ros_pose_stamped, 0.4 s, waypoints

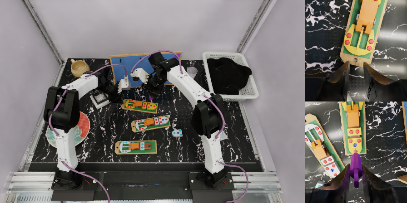R 394 -38 143, 11 45 -89, 98 -20 1, 17. L 418 130 50, 5 -69 -72, -100 -9 2, 22. Camera -124 -21 889, 54 -2 -84, 0 -100 2
right_pose: {position: {x: 0.3937, y: -0.0384, z: 0.1429}, orientation: {x: -0.751, y: -0.615, z: -0.189, w: 0.145}}
right_gripper: {position: 0.0166}
left_pose: {position: {x: 0.4181, y: 0.1296, z: 0.0500}, orientation: {x: 0.688, y: -0.621, z: 0.273, w: 0.258}}
left_gripper: {position: 0.0221}

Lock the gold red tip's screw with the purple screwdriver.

right_pose: {position: {x: 0.3950, y: -0.0355, z: 0.1364}, orientation: {x: -0.740, y: -0.626, z: -0.187, w: 0.160}}
right_gripper: {position: 0.0008}
left_pose: {position: {x: 0.4187, y: 0.1290, z: 0.0500}, orientation: {x: 0.687, y: -0.621, z: 0.275, w: 0.259}}
left_gripper: {position: 0.0223}
